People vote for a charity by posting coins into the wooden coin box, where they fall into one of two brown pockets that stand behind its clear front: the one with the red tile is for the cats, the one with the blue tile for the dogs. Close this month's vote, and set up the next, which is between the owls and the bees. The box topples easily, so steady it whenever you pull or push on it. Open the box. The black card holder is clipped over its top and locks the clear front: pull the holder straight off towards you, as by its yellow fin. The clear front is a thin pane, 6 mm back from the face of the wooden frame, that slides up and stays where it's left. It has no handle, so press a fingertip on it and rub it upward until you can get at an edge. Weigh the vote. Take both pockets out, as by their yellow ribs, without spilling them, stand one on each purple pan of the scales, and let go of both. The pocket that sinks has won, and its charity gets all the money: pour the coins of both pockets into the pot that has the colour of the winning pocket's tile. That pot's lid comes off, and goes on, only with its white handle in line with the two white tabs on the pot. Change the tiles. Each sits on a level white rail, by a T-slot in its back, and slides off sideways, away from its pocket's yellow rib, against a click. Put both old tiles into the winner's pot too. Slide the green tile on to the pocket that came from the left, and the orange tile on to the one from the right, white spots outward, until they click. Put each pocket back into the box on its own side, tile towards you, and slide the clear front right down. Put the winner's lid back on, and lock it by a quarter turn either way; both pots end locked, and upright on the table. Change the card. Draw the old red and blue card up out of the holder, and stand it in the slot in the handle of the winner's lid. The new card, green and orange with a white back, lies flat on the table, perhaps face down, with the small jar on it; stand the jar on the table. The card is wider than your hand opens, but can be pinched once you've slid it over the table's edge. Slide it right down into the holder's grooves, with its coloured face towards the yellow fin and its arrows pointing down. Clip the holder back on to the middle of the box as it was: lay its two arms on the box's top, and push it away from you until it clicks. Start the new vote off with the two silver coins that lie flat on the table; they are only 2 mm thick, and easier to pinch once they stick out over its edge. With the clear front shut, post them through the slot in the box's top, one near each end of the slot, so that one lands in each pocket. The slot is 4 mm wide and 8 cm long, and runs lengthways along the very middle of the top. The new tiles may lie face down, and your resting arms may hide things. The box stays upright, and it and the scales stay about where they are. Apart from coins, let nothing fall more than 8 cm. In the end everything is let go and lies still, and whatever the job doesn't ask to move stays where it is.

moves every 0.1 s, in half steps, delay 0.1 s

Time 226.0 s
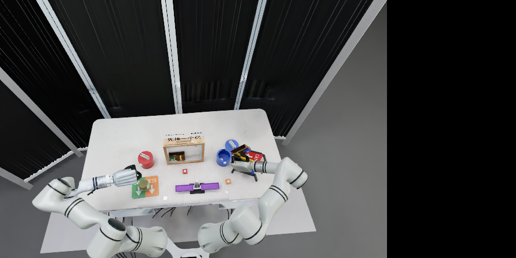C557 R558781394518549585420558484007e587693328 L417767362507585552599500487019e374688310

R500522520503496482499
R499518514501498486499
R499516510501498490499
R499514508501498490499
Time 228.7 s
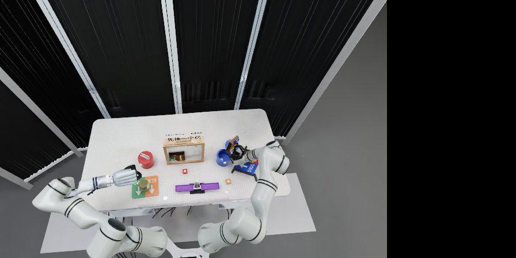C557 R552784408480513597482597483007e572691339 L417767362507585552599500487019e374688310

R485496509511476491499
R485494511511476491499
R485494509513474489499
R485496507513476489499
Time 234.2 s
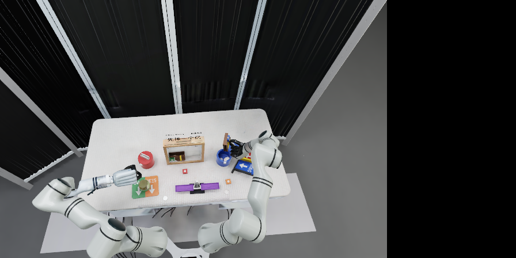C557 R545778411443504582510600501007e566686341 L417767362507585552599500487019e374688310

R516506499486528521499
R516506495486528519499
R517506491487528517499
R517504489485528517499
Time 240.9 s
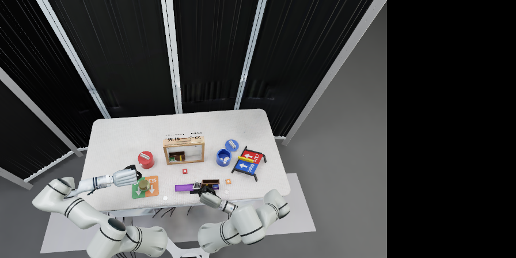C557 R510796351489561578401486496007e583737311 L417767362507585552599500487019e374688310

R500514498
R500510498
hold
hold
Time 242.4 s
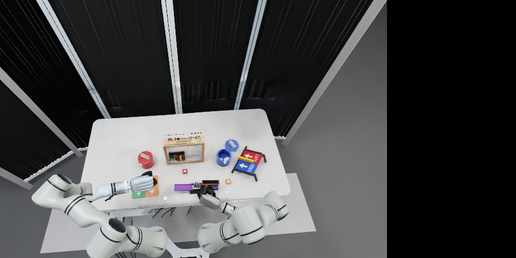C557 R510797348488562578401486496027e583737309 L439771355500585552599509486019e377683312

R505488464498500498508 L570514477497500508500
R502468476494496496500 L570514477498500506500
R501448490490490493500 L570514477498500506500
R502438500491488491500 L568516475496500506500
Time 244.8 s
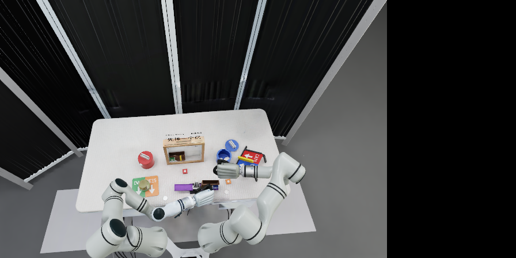C557 R529767370485583553404500472033e584687330 L508790347493580559599513494019e413730326

L516504501502498500500
L516504501
L514504499e522500504
L508502501e516496505
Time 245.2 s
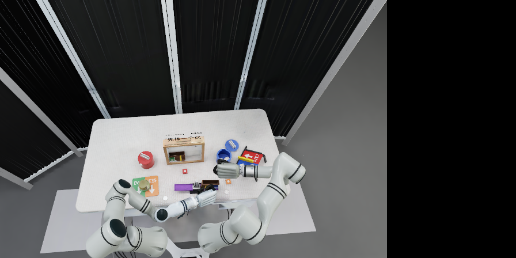C557 R529767370485583554404500472033e584687330 L511790347493580560599513495019e416731326

hold
hold
hold
L500506506
L501508512
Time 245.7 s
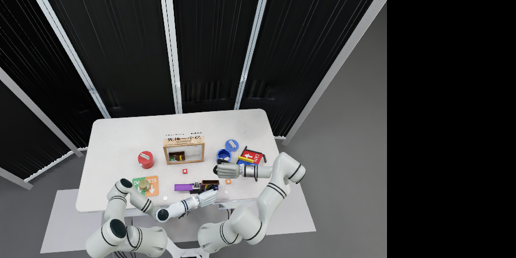C557 R529767370485583554404500472033e584687330 L511791347492580560599513495019e417731326

L501508514
L501504514
L501504512
L501502514
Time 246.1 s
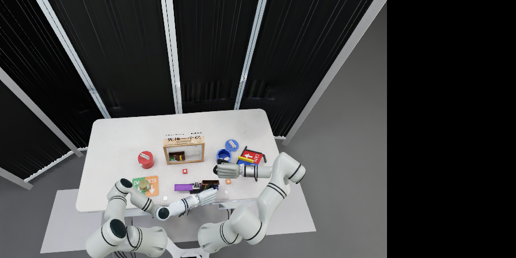C557 R529767370484583554404500472033e584687330 L511793350492580560599513495019e417730327

L499500508
L500498504
L500500504500500498483
L500502506500500500483
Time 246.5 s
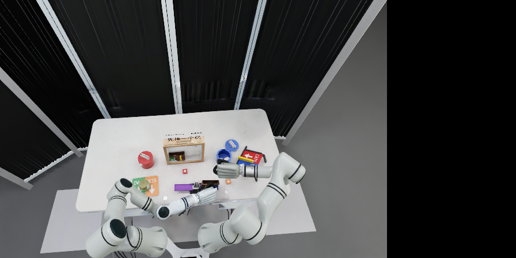C557 R529767370484583554404500472033e584687330 L512793351493580560599512495007e417730327

L500502506e507490509
L500500504e507490509
hold
hold
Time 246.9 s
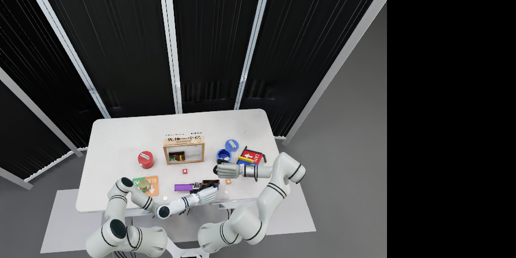C557 R529767370484583554404500472033e583687330 L512793351493580560599513495007e418729328

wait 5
R480498498488506505500 L500482500
R462494497475512510500 L500464500
R454492498471516512500 L501446514500500496498
R456494499469516510500 L498440528
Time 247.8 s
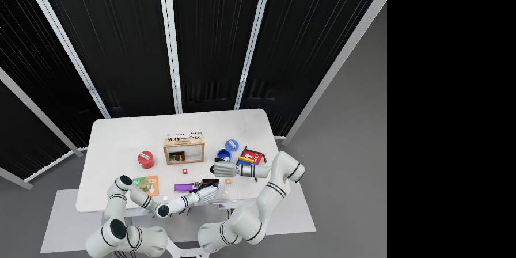C557 R522766369483589542403491480033e582685331 L511787352493580559599513495007e415725329

R456494497469516510500 L492444521491502487498
R456494499471516510500 L488452503482506478498
R456496499469514510500 L473460492478506478498
R456494499469514510500 L463462485475506480498
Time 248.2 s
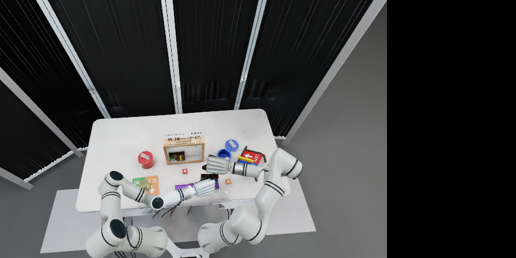C557 R513764369479595523402480494033e579682333 L508778353504587549600500492007e405720328

R456494497471516510500 L452468476473506482498
R456494497471516510500 L442472473473506484498
R474498498482508505500 L459484485487504493498
R474498498482508505500 L457490489488500497498e451492458
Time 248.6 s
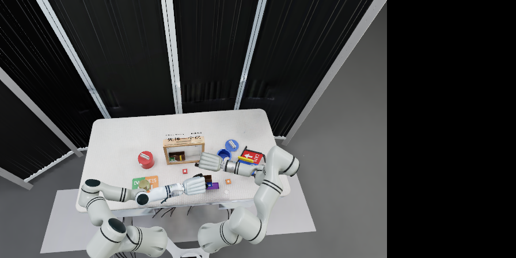C557 R505763368474596508404474507033e576681335 L499773349515594532599487490007e388717319

R464498495473514508500 L448486472475500492498e449470462
R472496498481510507500 L457490487488500497498
R474498498481508507500 L453496488492500501498
R466498495475512508500 L444502474476494498498
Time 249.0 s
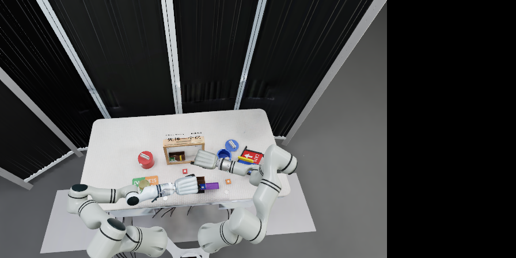C557 R499762368470595495406471519033e574680336 L490772343519597515598481495007e380711314

R470498496481508507500 L453502486486496501498
R470498496479508506500 L453502484484496503498
R464498495473512508500 L444504478476494502498
R470498494481510507500 L455504484484494503498
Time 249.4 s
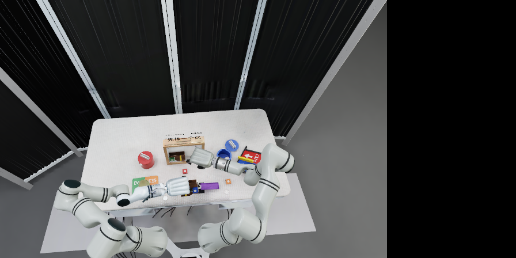C557 R492761368463591482410469531033e572679337 L479773339519598499598482503007e377700314

R470500494479510506500 L457504489484492501498
R460498495471514510500 L449504484472486498498
R452494494469514510500 L442506491472484500498
R454496492467514509500 L448502498474482500498
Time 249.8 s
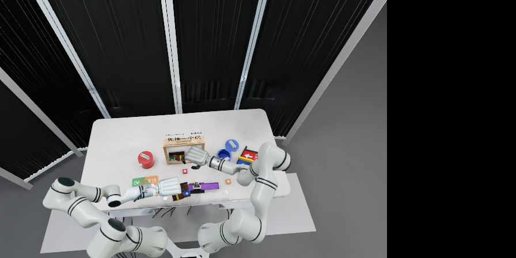C557 R485760367455584471415471544033e569679339 L469774336520596482597483516007e376691312

R454496492469514512500 L455500507476480498498
R454496492469514512500 L461498511476478496498
R452496492467516509500 L468494520479476492498
R452496492467516509500 L472492526481476492498
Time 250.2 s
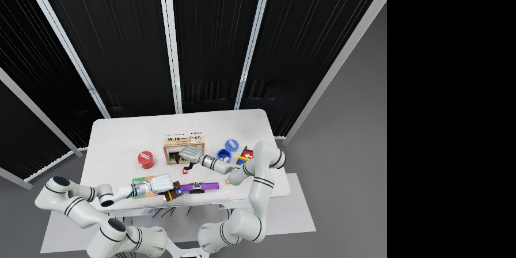C557 R476758366445573459423476560033e565680341 L461773338527591469593484534007e375685311

R473498492479508506500 L475488536481474490498
R492502495494502502500 L479484542481472486498
R500504498 L485484541485474487498
L489486535489480489498
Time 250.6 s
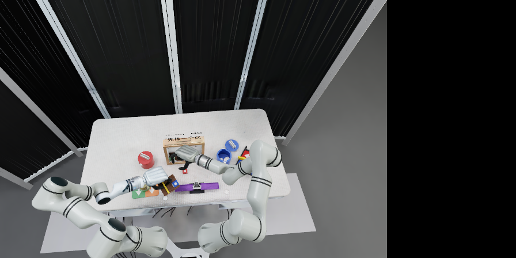C557 R472758366441567455426479564033e562680342 L457771346541583463582483554007e374683309

L492488527491484491498
L495494518496490496498
L495494514496492496498
L495494514494492496498e504494504
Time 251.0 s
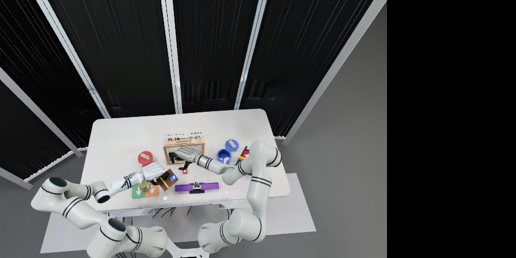C557 R472758366441567455426479564033e562680342 L455769350548579463577482562007e374682309

L495492516494492496498e506494506
L497494514494492496498
L497494514496492496498
L497494514496492496498
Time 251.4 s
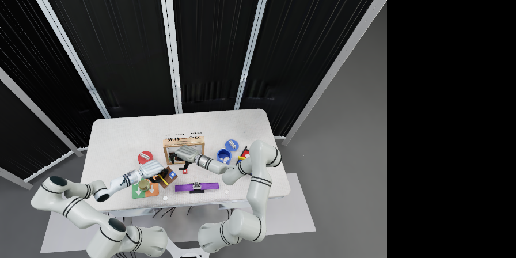C557 R472758365441567455426479564033e562680342 L454768353553576463572482567007e375682309

L497496510496494496498
L498498506
hold
hold
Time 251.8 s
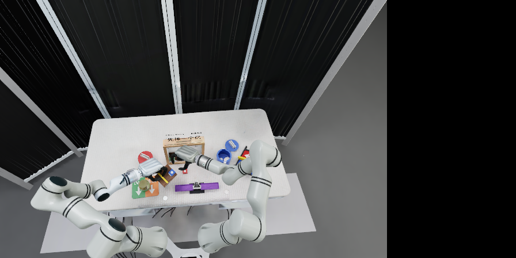C557 R472758365441567455426479564033e562680342 L454767354555575463570482569007e375682309

hold
hold
R491514491
R483524485502502500500
R483522485
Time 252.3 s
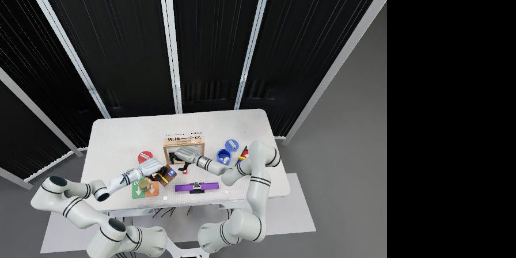C557 R470761364441568456427479564033e561682343 L454767354555575463570482569007e375682309

R487516491
R489516493502502500500
R490514493
R490512493
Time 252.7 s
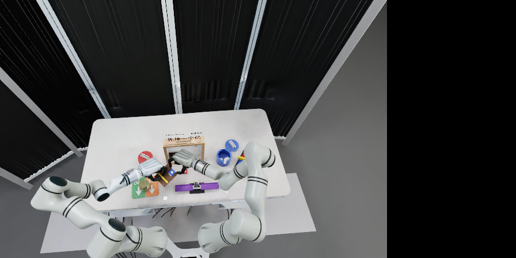C557 R468764362441568457427478565033e558687344 L454767354555575463570482569007e375682309

R492508495
R492508497
R492510499
R492508499
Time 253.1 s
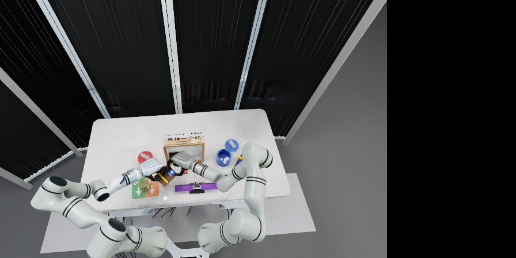C557 R467766361441568457427478565033e557690345 L454767354555575463570482569007e375682309

R496502500
hold
R498500502502500502464
R498502502502500502464
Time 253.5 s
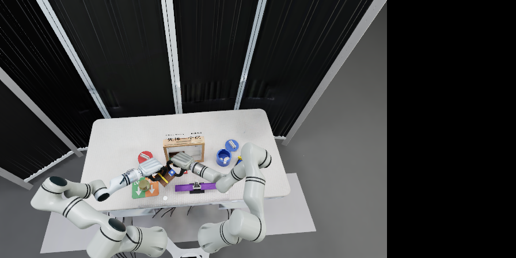C557 R466767361440568457428478565025e557691345 L454767354555575463570482569007e375682309

R500502502502500500481
R500500502502500498481
R500500502500500498481
hold
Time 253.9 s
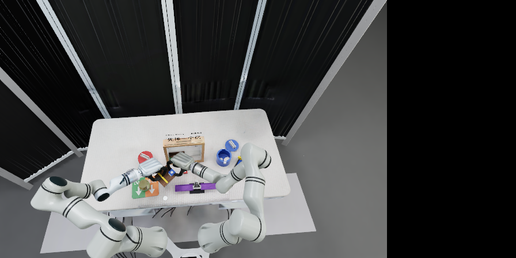C557 R466767361440568457428477565025e556691345 L454767354555575463570482569007e375682309

hold
hold
hold
R506500506
R511500511
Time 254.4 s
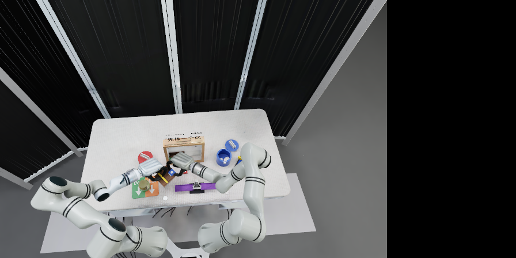C557 R466767361440568457427478565025e557691345 L454767354555575463570482569007e375682309

R517500519
R520500522
R517500517
R513500515
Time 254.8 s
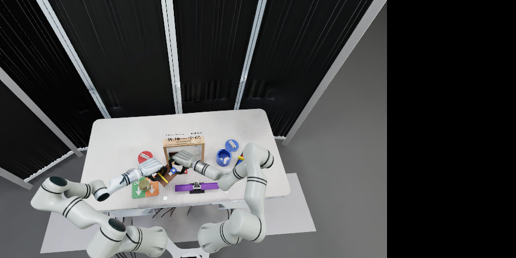C557 R469767364440568457427478565025e559690345 L454767354556575463570482569007e375682309

R513500513
R515500515
R513500515
R513502513
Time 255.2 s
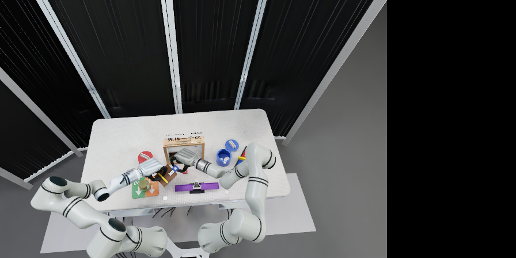C557 R471766366440568457428478565025e560689344 L454767354556575463570482569007e375682309

R509500509
R506500504
hold
hold
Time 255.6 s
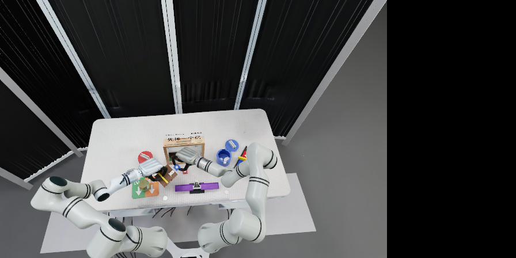C557 R472766367441568457428478565025e562688343 L454767354556575463570482569007e375682309

hold
R530496504502502498490
R560490507502502494490
R565490509503502492490
R564496499503502490490
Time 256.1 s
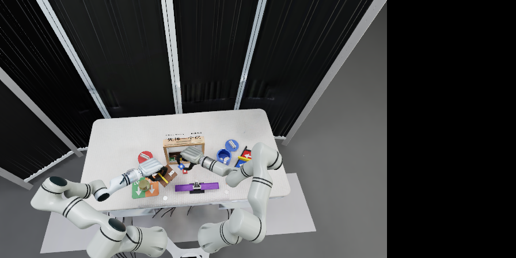C557 R481765369442570459428479566025e567684341 L454767354556575463570482569007e375682309

R567504489501502488490
R571508488501504488490
R545504491503502492490
R544508503503502492490
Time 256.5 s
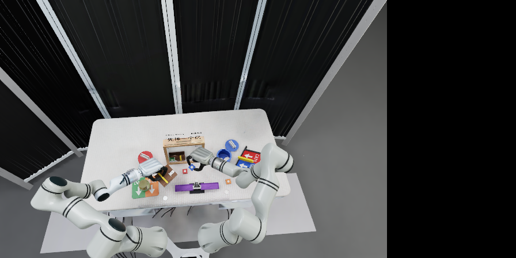C557 R494766367447575460428484567025e573679336 L454767354555575463570482569007e375682309

R555512512503502490490
R567518517503504488490
R558518525503502490490
R555522536501502490490
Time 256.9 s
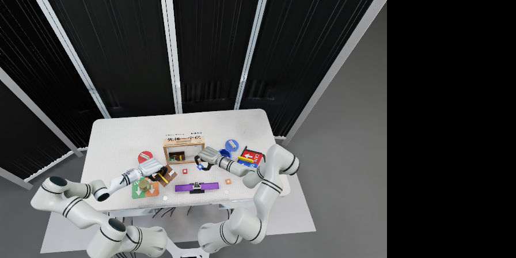C557 R505769370451579462428488568025e576678334 L454767354555575463570482569007e375682309

R555524540503502490490
R534516525502500494490
R532518525500500494490
R542522533501500492490
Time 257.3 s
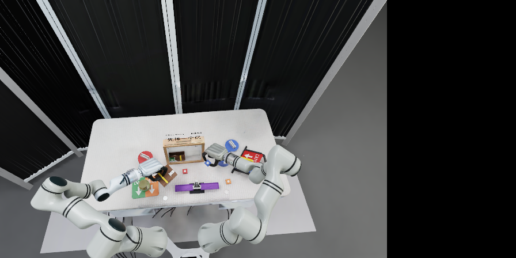C557 R514773378455582464428491569025e577679334 L454767354555575463570482569007e375682309

R553526542503502490490
R532518525502500494490
R532518525500500494490
R542522533501500492490
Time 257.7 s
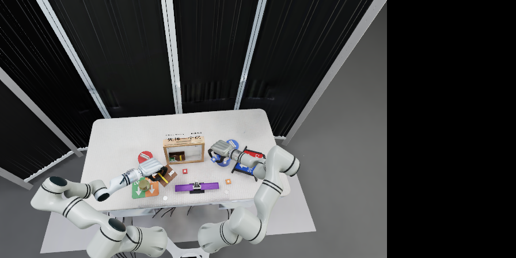C557 R523777385459584465429494570025e577681334 L454767354555575463570482569007e375682309

R549524540503502490490
R532518525
R525516520500500496490
R523514520500500496490
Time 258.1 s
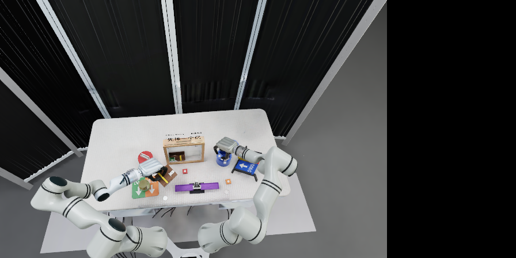C557 R531780392462586467430497571025e576684336 L454767354555575463570482569007e375682309

R523512518500500496490
R517510513
R513510511500498496490
R510508507
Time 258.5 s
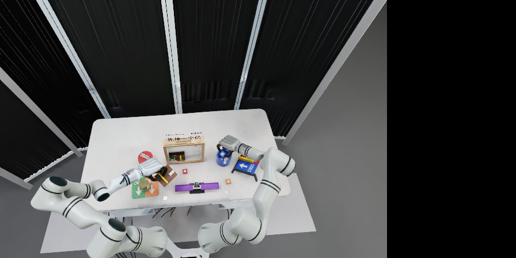C557 R536782395465588467430499571025e576687336 L454767354555575463570482569007e375682309

R508506507
R508506507502500498490
R508506507
R508506507
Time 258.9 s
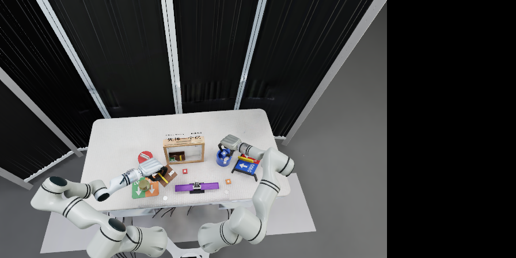C557 R538783397466588468430499571025e575688337 L454767354555575463570482569007e375682309

R504504504
hold
hold
hold
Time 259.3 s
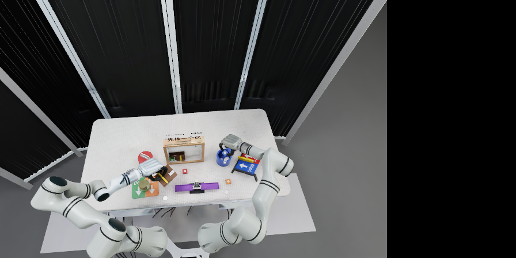C557 R539784398466588468430499571025e575689337 L454767354555575463570482569007e375682309

hold
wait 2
R500514500
R500524500
R498522498
